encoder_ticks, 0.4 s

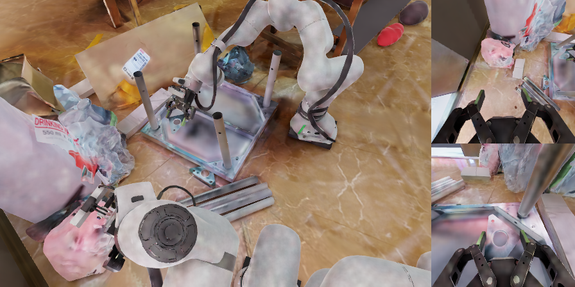R joints -48 65 61 -122 12 165 -102, 581 -118 58, 11 82 -56, 99 -13 0, 81. L joints 5 -63 6 -160 1 127 10, 351 441 412, 50 0 -87, 0 -100 0, 85. Camera 100 490 1024, 22 -50 -84, -92 -40 0
1503,2791,2742,663,2183,3927,892,81,2105,1332,2113,230,2059,3488,2167,85

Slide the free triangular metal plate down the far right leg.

1543,2530,2742,605,2222,3913,1104,40,2105,1332,2113,230,2059,3488,2167,86
